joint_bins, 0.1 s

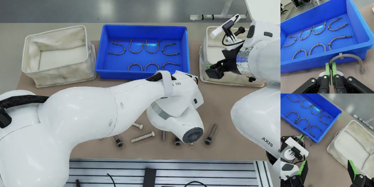R joints 14 -42 8 -151 -3 148 -12, 445 -233 291, 64 16 -75, 53 -80 28, 86. L joints -56 27 -2 -107 84 124 -104, 512 -90 58, 88 14 -45, -3 -94 -35, 6. Camera -1 0 853, 49 3 -87, 2 -100 -2

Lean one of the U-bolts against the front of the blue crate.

128 128 128 128 128 128 128 255 128 128 128 128 128 128 128 0
